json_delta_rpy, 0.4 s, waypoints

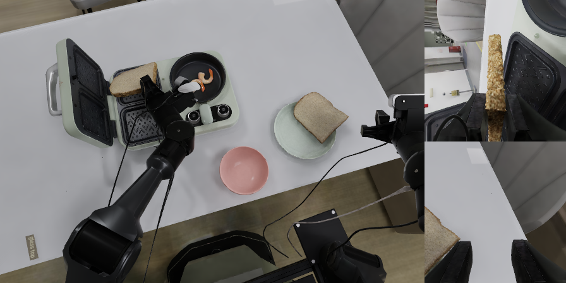R 279 -468 196, 65 -41 -63, -34 -91 25, 33. L 529 66 132, 88 27 -39, -38 -10 -92, 12. Camera 146 -15 763, 30 -7 -95, -25 -97 -1

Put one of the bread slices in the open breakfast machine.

{"right": {"position": {"x": -0.1, "y": 0.1, "z": -0.1}, "grip": 0.41}, "left": {"position": {"x": 3.0, "y": 2.2, "z": -22.0}, "rotation": {"roll": -0.4, "pitch": 1.5, "yaw": 0.6}, "grip": 0.32}}
